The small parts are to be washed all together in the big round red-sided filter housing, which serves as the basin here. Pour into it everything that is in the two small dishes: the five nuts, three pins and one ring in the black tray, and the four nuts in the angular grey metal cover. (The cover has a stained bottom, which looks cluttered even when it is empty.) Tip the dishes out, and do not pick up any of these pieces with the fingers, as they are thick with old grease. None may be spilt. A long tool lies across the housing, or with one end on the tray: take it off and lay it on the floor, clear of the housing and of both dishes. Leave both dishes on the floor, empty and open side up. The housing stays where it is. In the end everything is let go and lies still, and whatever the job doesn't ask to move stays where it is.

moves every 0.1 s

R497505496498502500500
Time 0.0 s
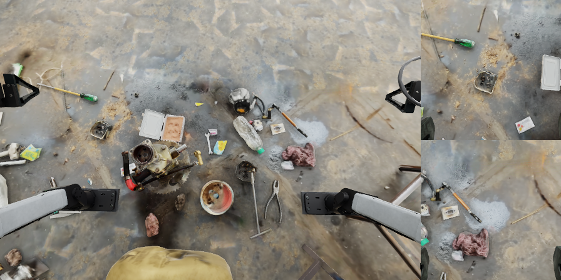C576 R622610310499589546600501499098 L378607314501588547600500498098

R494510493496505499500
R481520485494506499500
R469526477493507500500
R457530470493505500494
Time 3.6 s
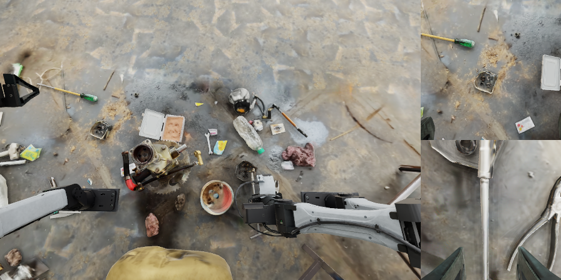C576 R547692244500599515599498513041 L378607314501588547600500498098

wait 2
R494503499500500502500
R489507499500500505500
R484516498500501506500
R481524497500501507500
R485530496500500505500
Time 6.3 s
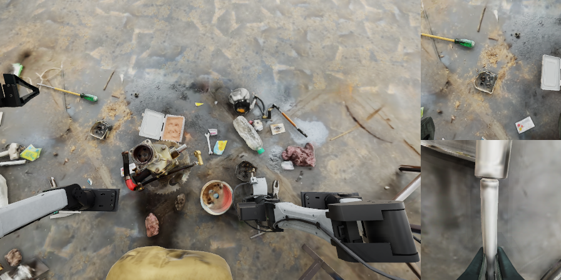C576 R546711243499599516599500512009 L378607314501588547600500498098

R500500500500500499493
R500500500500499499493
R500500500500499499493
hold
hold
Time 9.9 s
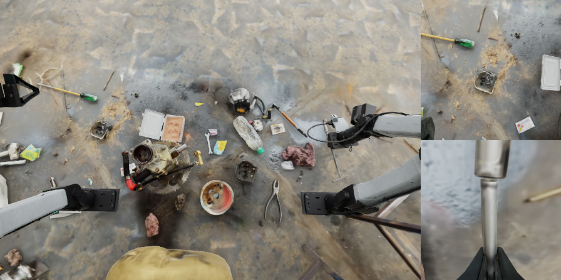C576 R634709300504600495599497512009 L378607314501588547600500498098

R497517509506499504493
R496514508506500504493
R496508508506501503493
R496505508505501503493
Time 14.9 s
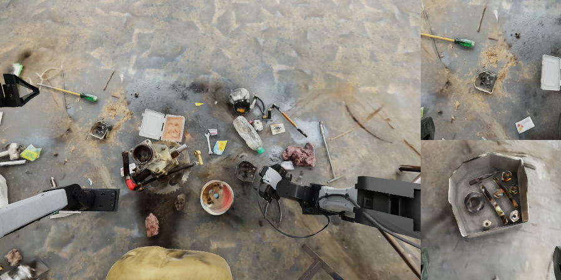C576 R551702264448579532552500585098 L378607314501588547600500498098

R488491506504500505500
R488491506504500505500
R490492506504500504500
R494495504503500503500
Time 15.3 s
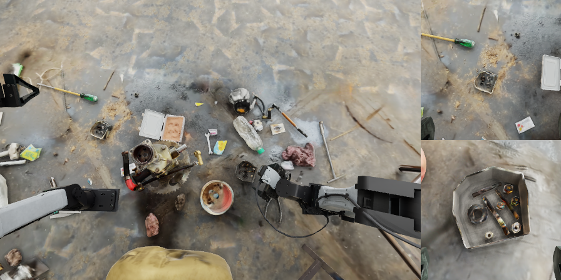C576 R548700265445576533552500586098 L378607314501588547600500498098

R497498503
hold
hold
hold
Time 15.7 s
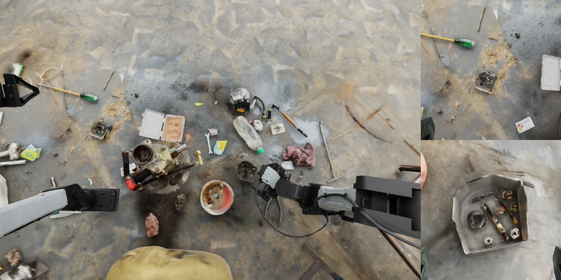C576 R548700265444575535552499586098 L378607314501588547600500498098

hold
R497500500500500501500
R493498501500500503500
R490500502501499503500
R488502503501499503500
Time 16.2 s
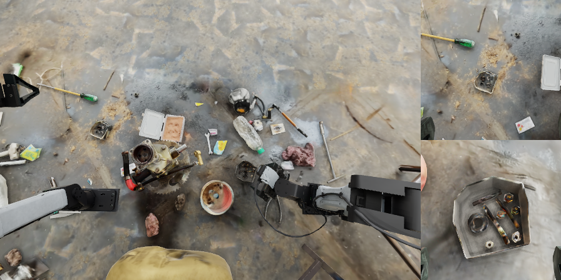C576 R546700266443575535551499586098 L378607314501588547600500498098

R489506504
R490508505
R490509505500500502500
R489509504499499502500
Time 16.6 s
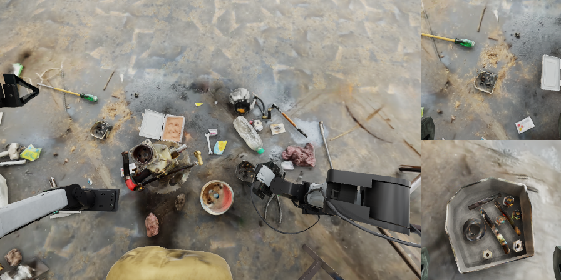C576 R544704268444575536552498585098 L378607314501588547600500498098

R488509503
R489509503499499501500
R490511501
R491510501498498500500
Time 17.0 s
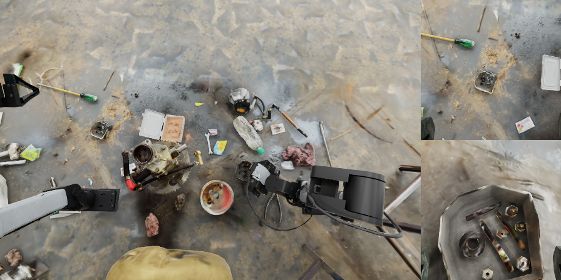C576 R541707269444575536552498585098 L378607314501588547600500498098

R491511502
R492511502498498499500
R490510502498498500500
R491510502497498500500
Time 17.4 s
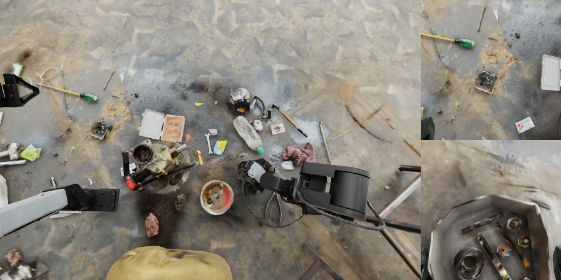C576 R538711272445575537552497585098 L378607314501588547600500498098

R494508501497498500500
R496506499497498500500
R499504496498498499472
R500503495498498499472
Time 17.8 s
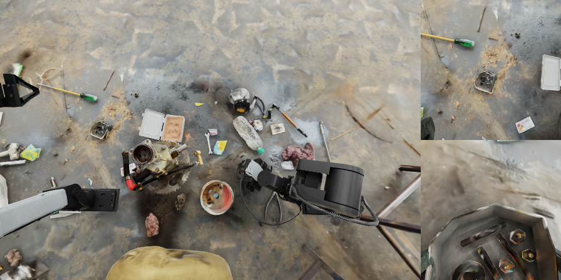C576 R536712273444575536552498585085 L378607314501588547600500498098

R502503495498499499484
R502503495498499499485
R502503496498499499485
R502503496
R502503497
R502503496
R503503497
R502503497
R503503498
R503503498
R503503498
R502503498
R502503498
R502503498
R499493499500500501490
R496484501501500502490
R496468502500501502490
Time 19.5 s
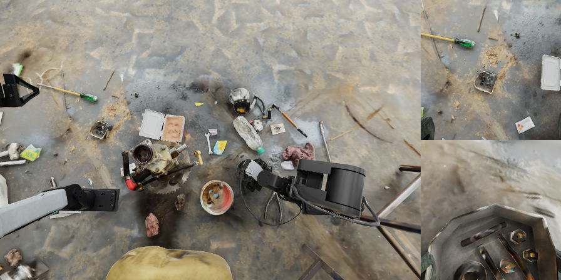C576 R537712272445576535552498586085 L378607314501588547600500498098

R494452502501502503490
R488441504501510502490
R485440505501517499490
R486449499501524494490
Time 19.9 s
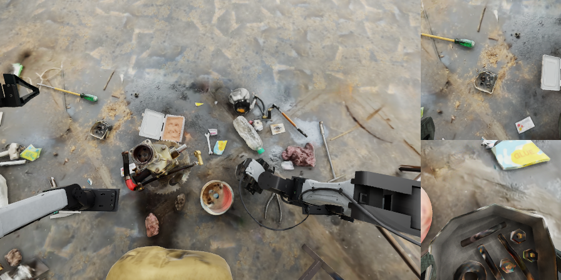C576 R532696270446576535556502583085 L378607314501588547600500498098

R491456497502529491490
R488465485503533489490
R483467477506536490490
R471475463505536495490
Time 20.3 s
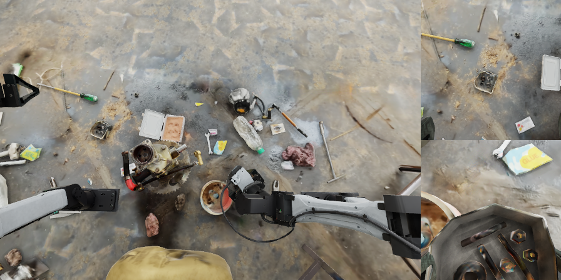C576 R521687259462582543573498568085 L378607314501588547600500498098

R468485455504535498490
R473496451495531501490
R474500449486527504490
R481494467482524507490
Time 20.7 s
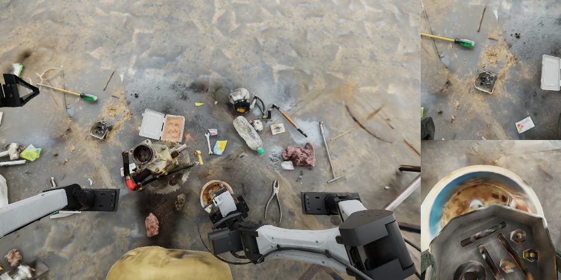C576 R510689239475588541587502549085 L378607314501588547600500498098

R483490478479520507490
R489486493485515506490
R490485502491511505490
R491485506497508505490
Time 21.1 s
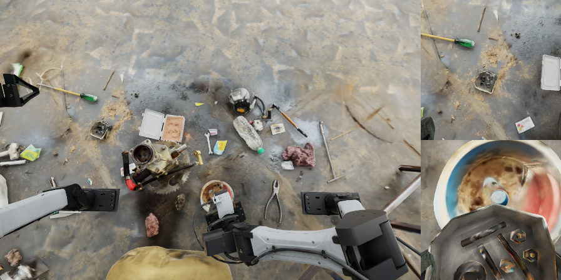C576 R508690234478593529593511535085 L378607314501588547600500498098

R490485506500505505490
R489484505502503505490
R488483505503502506490
R488483506503502506490
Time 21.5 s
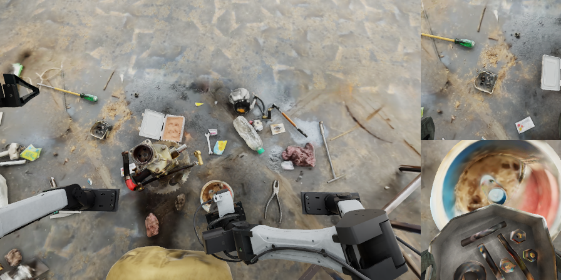C576 R508690234479594527594512532085 L378607314501588547600500498098

R488484506503501505490
R489484506503501505490
R492487506503501504490
R496490506503501503490
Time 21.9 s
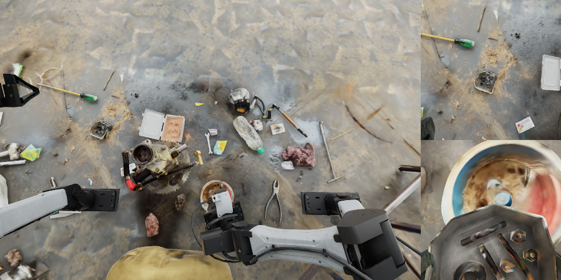C576 R506688235477593528594513532085 L378607314501588547600500498098

R498492504503500502490
R498493503
R498493501
R498494500
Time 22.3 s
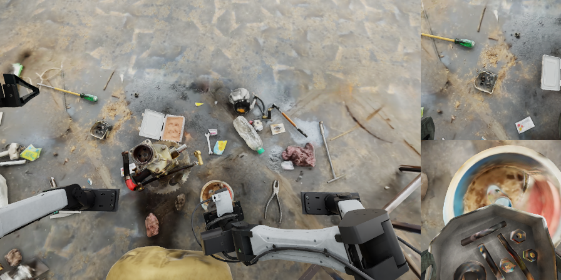C576 R506687236476592531594513532085 L378607314501588547600500498098

R499496499
hold
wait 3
R499501495495501500490
R499501491491501500490
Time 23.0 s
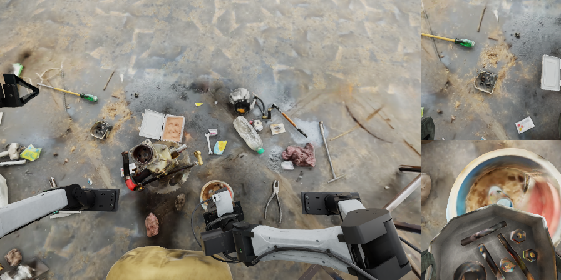C576 R506686236476592530594514532085 L378607314501588547600500498098

R497499487483503500490
R495497484476506500490
R492494484471508501490
R490492483468510502490
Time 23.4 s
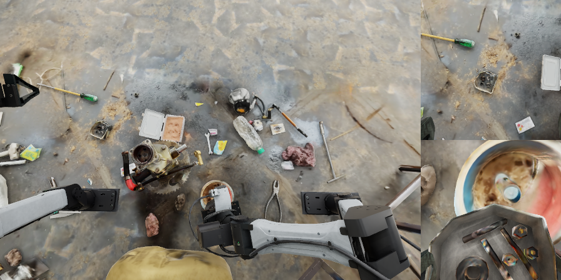C576 R504685234476596515595520523085 L378607314501588547600500498098

R492493483466510502490
R494494483465511501490
R495494484464510501490
R494494485464510501490
